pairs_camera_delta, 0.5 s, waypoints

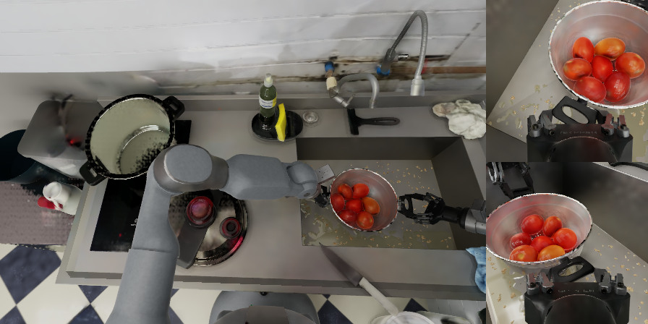R 577 148 965, -57 -13 81, 60 -74 30, 69. L 296 118 999, 48 23 85, 35 84 -42, 70. Camera 899, -7 -42 -91

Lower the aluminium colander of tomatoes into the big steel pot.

R: position x=-6 y=-27 z=-56 rotation rx=+2.1 ry=-2.7 rz=+1.2 grip=-41 | L: position x=-5 y=-24 z=-55 rotation rx=+1.2 ry=+3.5 rz=-1.8 grip=-42
